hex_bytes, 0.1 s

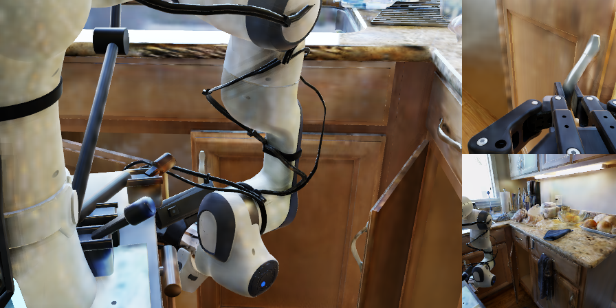R -173 643 956, -65 13 75, 75 1 66, 13. Camera 323, 0 47 88, 100 0 0

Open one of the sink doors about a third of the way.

7FB77E7E885F8017F2FFF
